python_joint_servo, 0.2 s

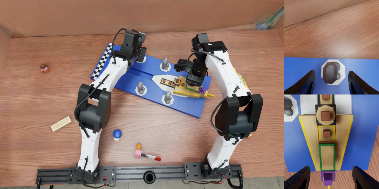R joints 5 117 100 -72 0 -62, 394 -214 131, 4 0 -100, 92 -40 4, 57. L joints -20 133 106 -20 2 2, 573 30 114, 64 -27 -72, -39 -92 0, 47. Camera 32 32 909, 36 -1 -93, -4 -100 0
right.servo_j([0.089, 2.034, 1.750, -1.261, -0.005, -1.073])
right.gripper.move(0.057)
left.servo_j([-0.342, 2.313, 1.855, -0.345, 0.032, 0.032])
left.gripper.move(0.047)

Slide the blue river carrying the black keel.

right.gripper.move(0.058)
left.servo_j([-0.334, 2.323, 1.845, -0.341, 0.037, 0.036])
left.gripper.move(0.046)
